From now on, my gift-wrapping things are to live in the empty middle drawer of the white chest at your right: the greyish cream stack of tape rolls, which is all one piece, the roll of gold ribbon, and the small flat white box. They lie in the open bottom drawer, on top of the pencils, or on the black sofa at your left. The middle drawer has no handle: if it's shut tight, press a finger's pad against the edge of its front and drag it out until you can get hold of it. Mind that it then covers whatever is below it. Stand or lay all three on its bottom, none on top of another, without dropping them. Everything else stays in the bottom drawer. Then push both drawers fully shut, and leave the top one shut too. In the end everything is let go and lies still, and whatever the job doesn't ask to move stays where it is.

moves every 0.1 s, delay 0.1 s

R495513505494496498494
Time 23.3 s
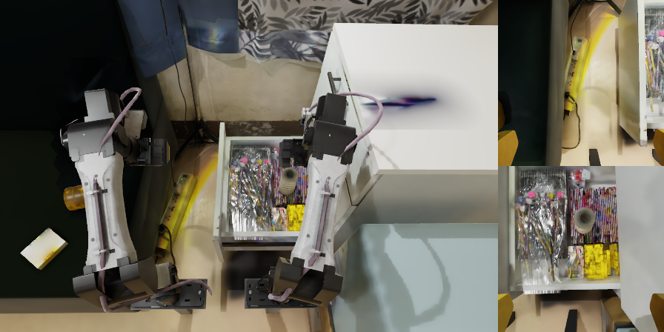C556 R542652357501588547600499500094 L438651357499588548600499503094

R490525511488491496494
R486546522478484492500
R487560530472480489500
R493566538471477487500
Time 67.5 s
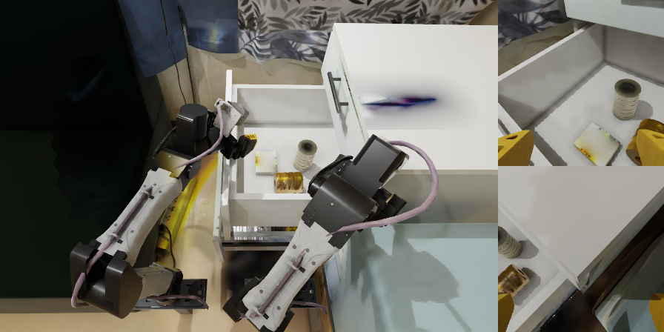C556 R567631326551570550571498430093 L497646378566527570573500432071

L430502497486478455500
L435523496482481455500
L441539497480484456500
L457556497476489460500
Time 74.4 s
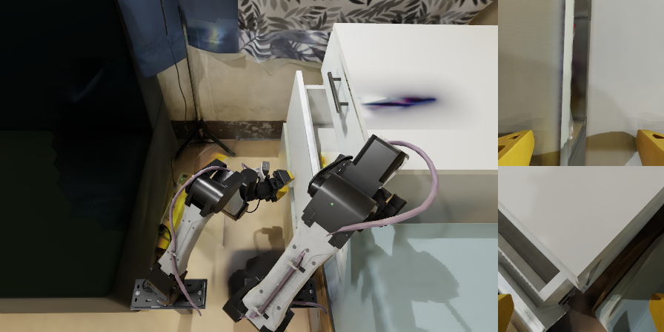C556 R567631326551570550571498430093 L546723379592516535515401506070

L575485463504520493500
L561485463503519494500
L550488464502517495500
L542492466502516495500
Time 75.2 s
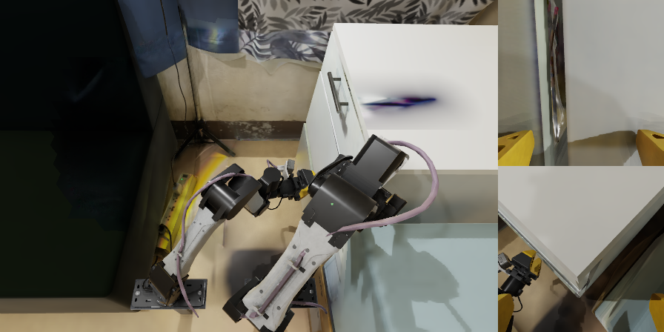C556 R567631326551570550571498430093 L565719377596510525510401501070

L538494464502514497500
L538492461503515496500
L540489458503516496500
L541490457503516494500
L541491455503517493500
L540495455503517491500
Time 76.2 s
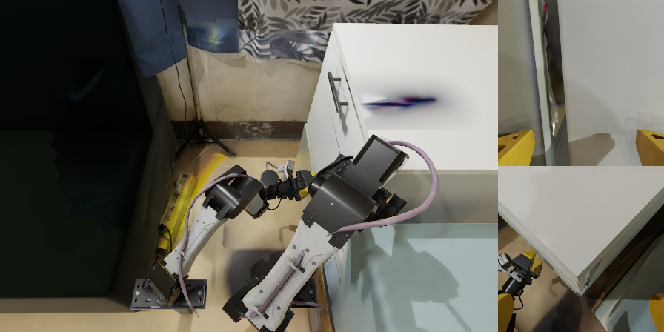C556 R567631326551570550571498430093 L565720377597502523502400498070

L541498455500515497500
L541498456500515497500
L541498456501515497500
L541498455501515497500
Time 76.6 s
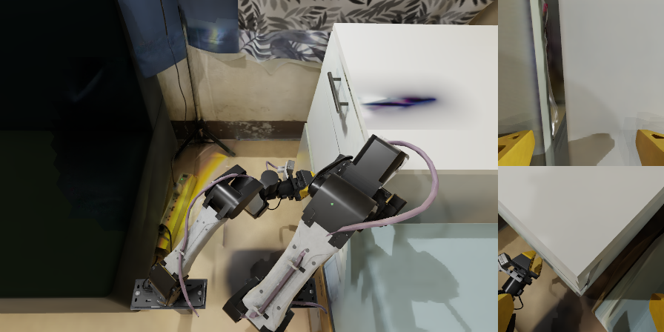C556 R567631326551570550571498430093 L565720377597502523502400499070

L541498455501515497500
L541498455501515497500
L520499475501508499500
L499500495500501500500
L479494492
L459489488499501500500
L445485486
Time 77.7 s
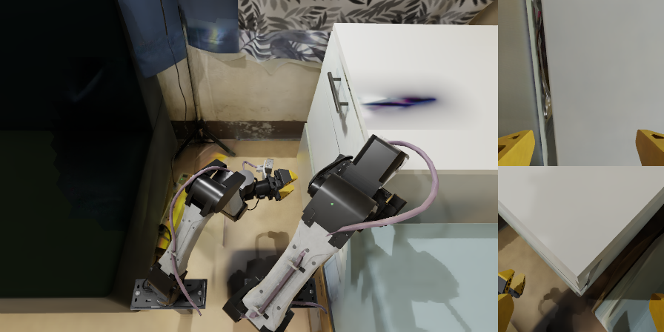C556 R567631326551570550571498430093 L544711373597500524500400498070

L491503490498503502500
L496503494
L497505495
L497505496
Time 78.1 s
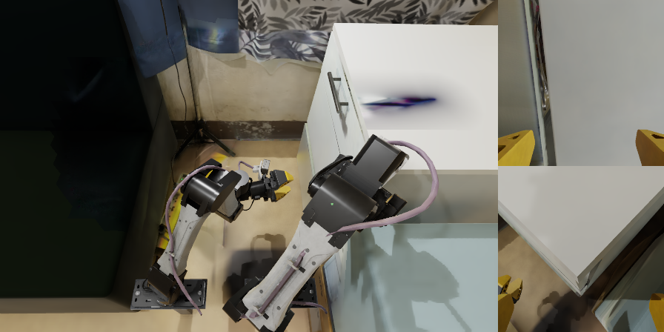C556 R567631326551570550571498430093 L542710371598500521500400498070

L496505497
L497505498
L498503499
L499502500
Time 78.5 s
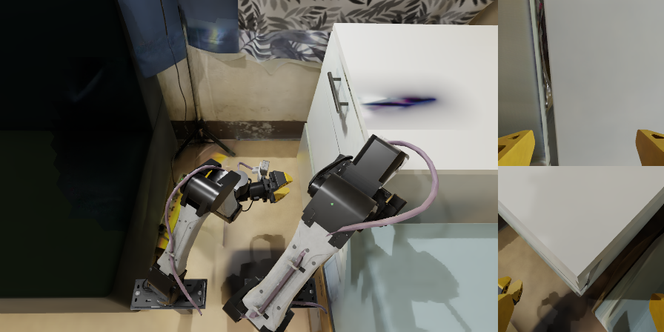C556 R567631326551570550571498430093 L541711370598501521501400499070

hold
hold
hold
hold
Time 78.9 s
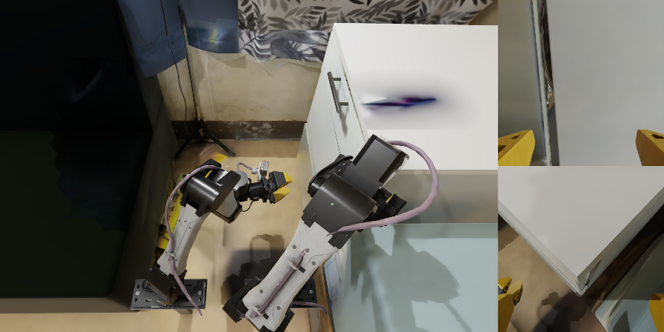C556 R567631326551570550571498430093 L541711370598501521502400500070

hold
hold
hold
hold
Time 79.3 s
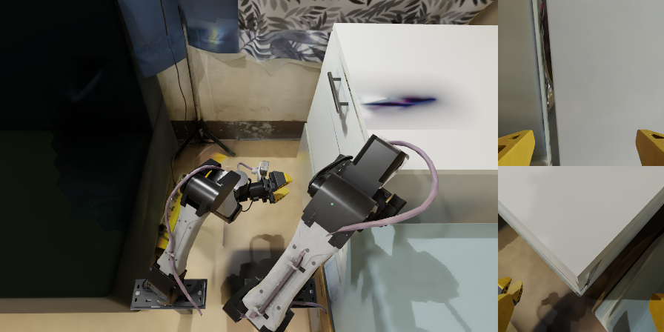C556 R567631326551570550571498430093 L541711370598501521502400499070

hold
hold
hold
hold
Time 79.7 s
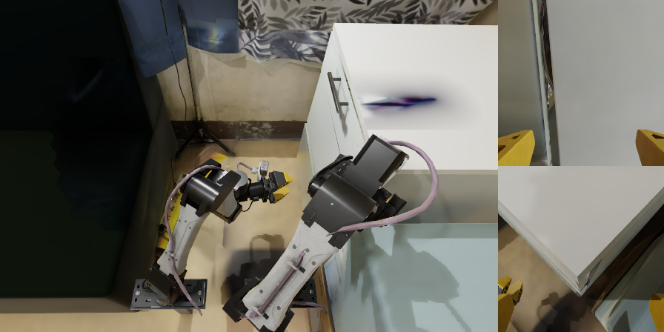C556 R567631326551570550571498430093 L541711370598501521502400499070

hold
hold
hold
hold
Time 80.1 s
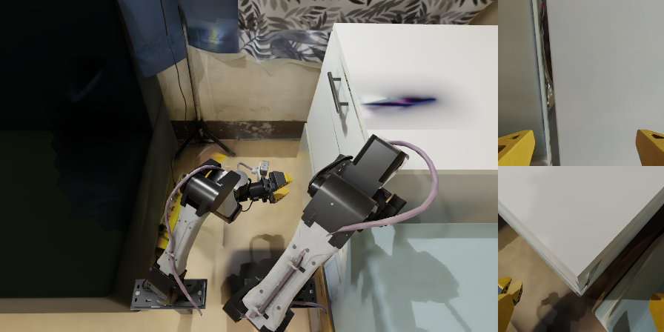C556 R567631326551570550571498430093 L541711370598501521502400499070

done
